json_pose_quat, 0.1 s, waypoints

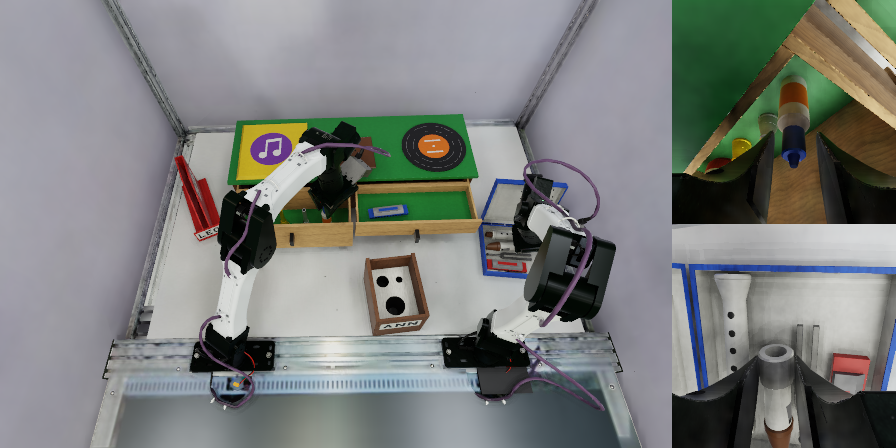R 269 -461 36, 8 -54 -84, -99 9 -15, 27. L 349 74 115, 8 -10 -99, -77 -64 0, 34. Camera -178 35 956, 50 1 -87, -1 -100 -2
{"right": {"position": [0.269, -0.461, 0.036], "rotation": [0.154, 0.633, -0.720, 0.239], "gripper": 0.027}, "left": {"position": [0.349, 0.074, 0.115], "rotation": [0.027, 0.903, -0.425, 0.059], "gripper": 0.034}}

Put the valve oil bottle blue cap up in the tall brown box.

{"right": {"position": [0.273, -0.461, 0.037], "rotation": [0.150, 0.631, -0.721, 0.244], "gripper": 0.000}, "left": {"position": [0.350, 0.074, 0.124], "rotation": [0.028, 0.899, -0.429, 0.079], "gripper": 0.032}}
